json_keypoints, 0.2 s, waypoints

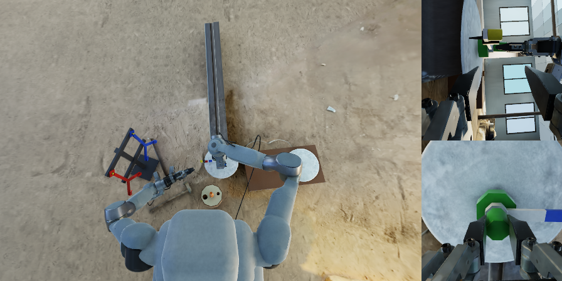R 453 -76 204, 7 -9 -99, -10 99 -10, 22. L 395 104 182, 43 -90 8, -4 7 100, 46. Camera 79 -26 1516, 36 1 -93, 0 -100 -1
{"right": {"points": [444.4, -64.9, 323.0, 455.0, -96.6, 205.8, 450.6, -54.7, 201.7]}, "left": {"points": [343.0, 211.9, 172.6, 393.5, 106.3, 215.0, 396.1, 101.9, 149.0]}}

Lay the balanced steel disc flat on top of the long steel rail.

{"right": {"points": [441.9, -65.7, 316.7, 451.1, -85.7, 198.3, 449.0, -65.9, 196.5]}, "left": {"points": [343.1, 211.7, 172.7, 393.4, 106.1, 215.4, 396.1, 101.6, 148.8]}}
